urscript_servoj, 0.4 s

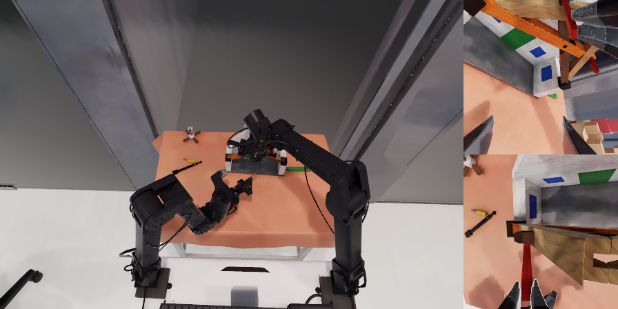R joints 38 114 100 -48 -7 44, 383 9 172, 26 36 -90, -6 -92 -38, 8. L joints -50 107 28 63 -17 -63, 312 0 101, 80 -52 -30, -5 -56 83, 59. Camera -172 36 991, 57 2 -82, 3 -100 0
servoj([0.6623, 1.9852, 1.7504, -0.8462, -0.1227, 0.7752]) # right
rq_move(229) # right
servoj([-0.8789, 1.8639, 0.4953, 1.1038, -0.3021, -1.1080]) # left
rq_move(72) # left

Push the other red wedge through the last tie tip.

servoj([0.6627, 1.9829, 1.7486, -0.8528, -0.1281, 0.7809]) # right
rq_move(255) # right
rq_move(70) # left
